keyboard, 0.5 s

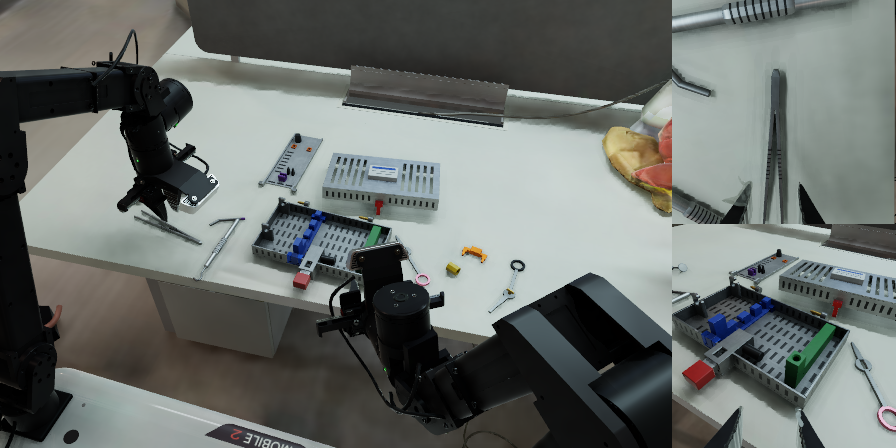R 43 607 498, -23 31 92, 97 -1 25, 28. L -284 635 681, 0 100 0, -48 1 -88, 25. Camera 690, 0 70 71, 100 0 0

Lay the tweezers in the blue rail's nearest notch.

L> d1 f25 w1 e1
